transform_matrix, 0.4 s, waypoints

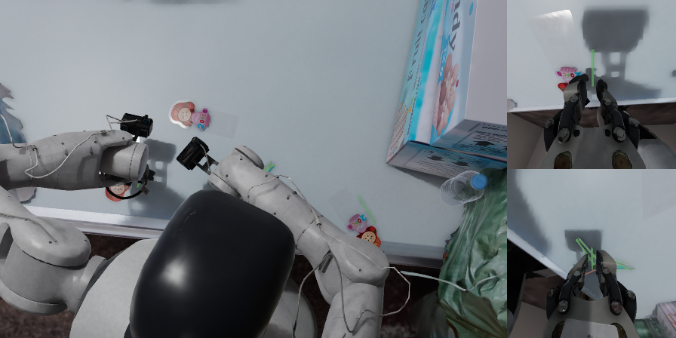R 299 92 35, 4 13 -99, 97 -25 0, 14. L 221 291 30, 0 1 -100, 21 -98 -1, 13. Camera 111 -56 1737, 14 6 -99, 41 -91 0
right matrix: 0.248 0.968 0.036 0.299 0.959 -0.250 0.134 0.092 0.139 0.001 -0.990 0.035; gripper: 0.014
left matrix: 0.977 0.213 -0.001 0.221 0.213 -0.977 0.009 0.291 0.001 -0.009 -1.000 0.030; gripper: 0.013

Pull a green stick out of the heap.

right matrix: 0.246 0.969 0.036 0.298 0.959 -0.249 0.133 0.093 0.137 0.002 -0.991 0.035
left matrix: 0.976 0.217 0.002 0.222 0.217 -0.976 0.006 0.289 0.004 -0.005 -1.000 0.054; gripper: 0.014
